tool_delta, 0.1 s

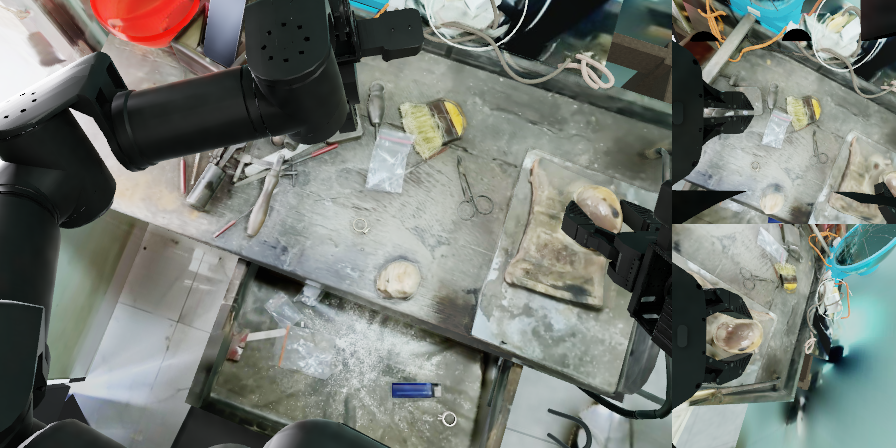R 379 761 200, -1 76 64, 100 0 2, 68. L 18 749 339, 14 99 3, 10 2 -99, 9. Camera 828, 0 97 23, 100 0 0

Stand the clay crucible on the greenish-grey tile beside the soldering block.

R495494485501501498489 L531516497500509498491
